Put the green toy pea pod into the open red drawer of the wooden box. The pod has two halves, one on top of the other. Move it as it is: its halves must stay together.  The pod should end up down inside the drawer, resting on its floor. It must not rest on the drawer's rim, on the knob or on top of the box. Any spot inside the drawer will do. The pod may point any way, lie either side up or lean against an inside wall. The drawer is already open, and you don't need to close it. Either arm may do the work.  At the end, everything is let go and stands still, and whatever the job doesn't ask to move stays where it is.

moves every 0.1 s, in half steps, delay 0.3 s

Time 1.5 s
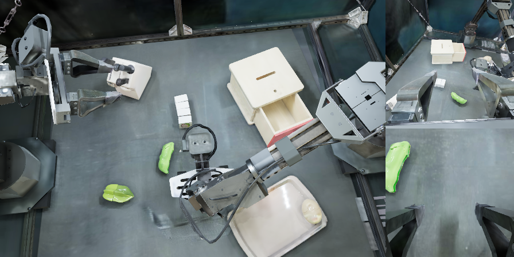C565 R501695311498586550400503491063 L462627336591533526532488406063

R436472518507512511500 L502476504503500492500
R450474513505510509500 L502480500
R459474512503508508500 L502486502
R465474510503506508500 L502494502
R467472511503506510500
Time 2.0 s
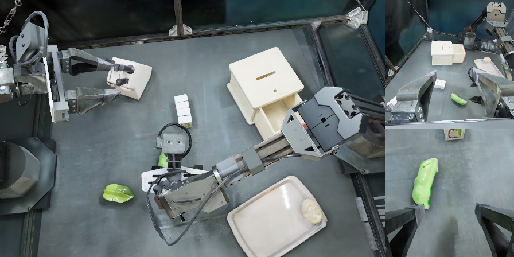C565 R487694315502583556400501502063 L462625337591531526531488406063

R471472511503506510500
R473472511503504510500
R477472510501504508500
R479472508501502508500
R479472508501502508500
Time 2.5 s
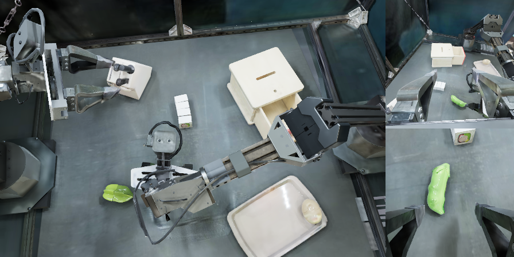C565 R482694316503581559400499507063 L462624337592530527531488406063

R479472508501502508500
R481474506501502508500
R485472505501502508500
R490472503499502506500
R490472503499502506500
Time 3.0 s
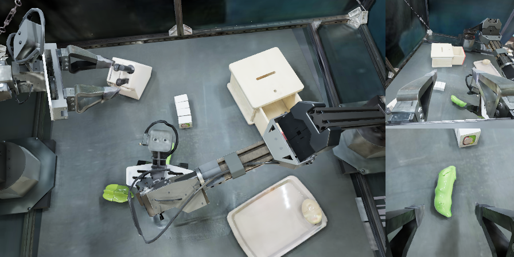C565 R479694318503580560400497508063 L462624337592530527531488406063

R492474503499500506500
R492472501499500506500
R492476501
R494476501
R496482502
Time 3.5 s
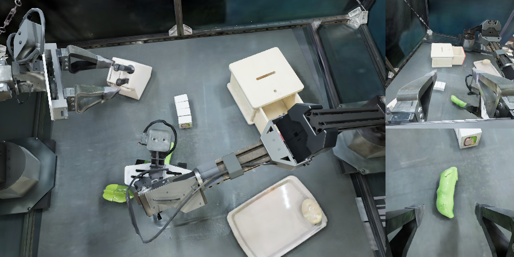C565 R479694318503580560400497509063 L462624337592530527531488406063

R498486500
R498488500
R498490500
R498494500
hold
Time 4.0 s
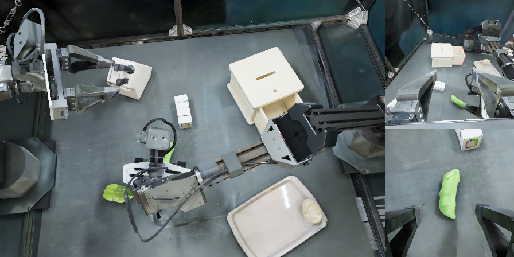C565 R478692318502580560401495509063 L462624337592530527531488406063

hold
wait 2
R499526514
R497550528
R499574534
R501584534
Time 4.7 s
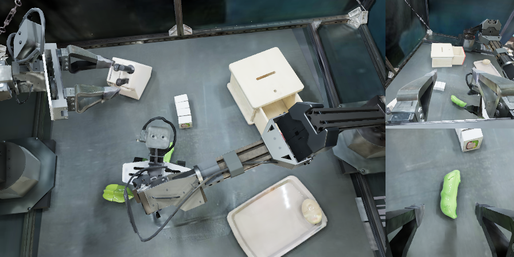C565 R477691318501580560401495509063 L462624337592530527531488406063

R504568522500502498493
R507554511500500498493
R510542505502500496487
R510530501502500496490
R510524501502500496494
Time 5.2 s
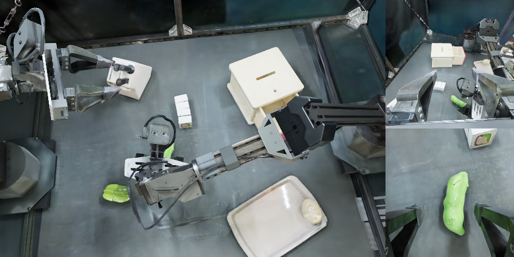C565 R476701324500581559401493509059 L462624337592530527531488406063

R510524501
R510522499
R508518499
R506514499
R506514501500502496460
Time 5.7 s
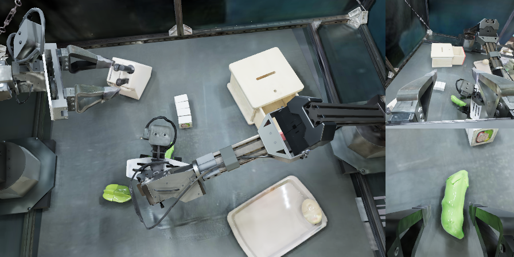C565 R476704325499580559401493508048 L462624337592530527531488406063

R504514498500500496460
R504512500500500498467
R502510498500500498471
R502508498500500498471
R502510498500500498471
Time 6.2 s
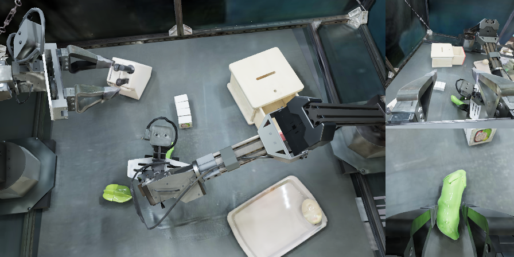C565 R477704325500580560401494509030 L462624337592530527531488406063

R510482499492496497490
R516456502484492496490
R544424502475486493490
R561396508470484495490
R567396513472486499490
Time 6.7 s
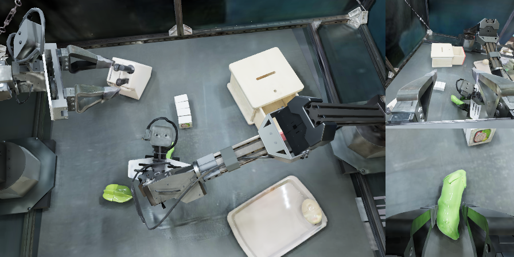C565 R479704324501582558400497507030 L462624337592530527531488406063

R571418513476488498490
R571436511478488498490
R548454507486492501490
R549458509486494501490
R559458510484492498490
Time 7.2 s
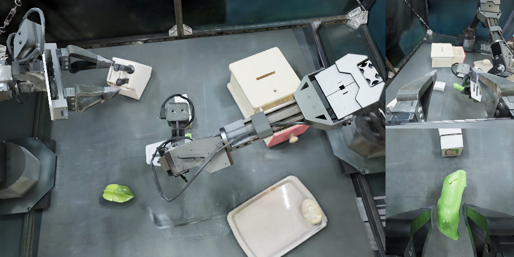C565 R494689326502591542400503496030 L462624337592530527531488406063

R571452513482490498490
R547462511486492501490
R549466509486492501490
R561468510484492498490
R573460511482490500490
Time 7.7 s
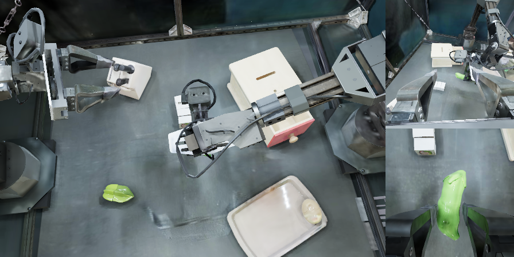C565 R505683327502594533401505491030 L462624337592530527531488406063

R551470511488494501490
R551474509486494501490
R563474508484490498490
R573466511482490498490
R551476509488494499490
